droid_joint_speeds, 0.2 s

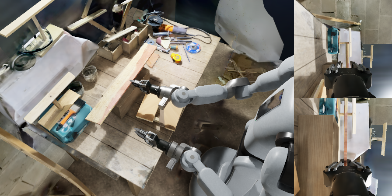R joints -40 84 -14 82 -75 -40 -17, 715 -20 173, 99 2 -11, 11 1 99, 10. L joints 82 -60 -12 -108 -114 -25 6, 551 213 148, 100 -3 0, 0 0 100, 34. Camera 290 566 1130, 26 -47 -84, -88 -47 -1

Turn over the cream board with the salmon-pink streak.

[0.01, 0.01, 0.02, 0.00, 0.03, 0.01, -0.18, 1.00, 0.00, 0.00, 0.00, 0.00, 0.00, 0.00, 0.00, 0.66]
